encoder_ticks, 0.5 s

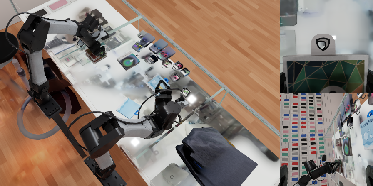R joints -13 90 41 29 -59 71, 399 -193 188, 66 73 -17, -9 -15 -98, 98. L joints 11 107 67 -29 5 14, 407 309 37, 37 -2 -93, -7 -100 -1, 95. Camera -52 -538 1099, 35 38 -86, 73 -68 0
1903,3067,2514,2378,1375,2858,98,2168,3266,2811,1720,2102,2202,95

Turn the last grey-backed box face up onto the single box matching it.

1903,3067,2514,2378,1375,2858,98,2168,3288,2811,1724,2102,2202,98
